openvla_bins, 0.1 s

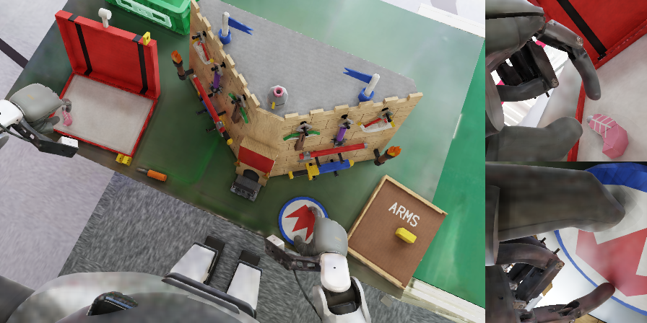R 156 174 944, -12 30 95, 38 -87 32, 72, tips 96 76 120, 82 190 113, 44 105 59, 26 112 67, 5 111 69. L -482 -124 986, -19 6 98, -68 71 -18, 25, tips 47 -104 136, 37 -153 130, 12 -108 69, -7 -113 76, -29 -111 74. Camera 974, 0 -24 -97

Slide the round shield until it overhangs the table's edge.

128 129 128 127 127 122 204 128 128 128 128 128 128 128 128 128 128 128 128 128 128 128 128 128 128 128 128 128 79 128 128 128 128 128 128 128 128 128 128 128 128 128 128 128
